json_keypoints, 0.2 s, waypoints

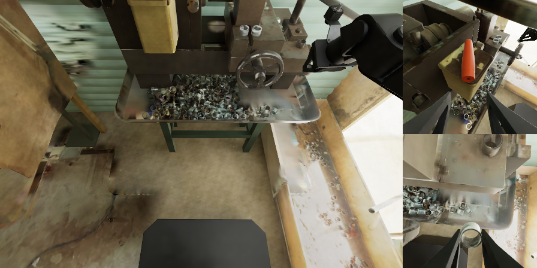R 635 -283 249, 49 6 -87, 11 -99 -1, 27. L 666 232 439, 48 -72 -50, -82 -57 5, 46. Base. Camera 218 27 586, 50 -1 -86, 0 -100 1
{"right": {"points": [576.4, -290.6, 353.4, 632.5, -259.9, 249.2, 637.5, -306.3, 248.6]}, "left": {"points": [609.0, 319.2, 498.9, 639.3, 213.6, 440.5, 693.1, 251.3, 437.3]}, "base": [0.0, 0.0, 0.000]}

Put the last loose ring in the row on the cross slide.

{"right": {"points": [591.9, -267.9, 402.8, 645.3, -243.5, 296.7, 648.5, -277.9, 296.1]}, "left": {"points": [609.1, 319.1, 498.6, 639.2, 213.4, 440.2, 693.4, 251.4, 437.0]}}
